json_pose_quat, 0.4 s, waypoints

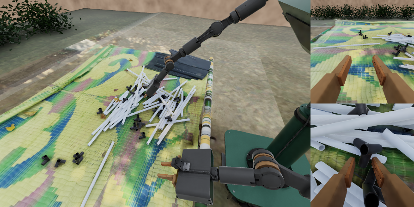R 683 -143 23, 56 9 -83, 13 -99 -2, 24. L 410 426 191, 92 0 -39, 0 -100 -2, 32. Camera 366 661 668, 22 -73 -64, -96 -29 0
{"right": {"position": [0.683, -0.143, 0.023], "rotation": [0.030, -0.954, -0.061, -0.293], "gripper": 0.024}, "left": {"position": [0.410, 0.426, 0.191], "rotation": [0.006, -0.833, 0.005, -0.553], "gripper": 0.032}}

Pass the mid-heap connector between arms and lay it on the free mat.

{"right": {"position": [0.686, -0.144, 0.019], "rotation": [0.032, -0.954, -0.060, -0.292], "gripper": 0.023}, "left": {"position": [0.411, 0.426, 0.191], "rotation": [0.006, -0.832, 0.004, -0.554], "gripper": 0.031}}
